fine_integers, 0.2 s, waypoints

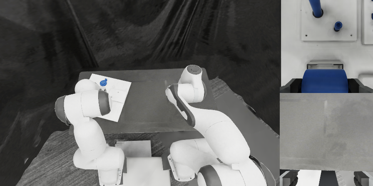R 334 -243 317, 2 1 -100, -1 -100 -1, 78. L 435 320 61, -1 0 -100, 94 -33 0, 57. Camera -95 38 1197, 47 -3 -88, -7 -100 -1
33446,-24276,31652,-31299,207,-251,7800,43510,32022,6050,-25635,-18127,75,5726

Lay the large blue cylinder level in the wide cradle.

33445,-24278,31649,-31299,208,-250,7800,43492,32009,5338,-25630,-18148,65,1562
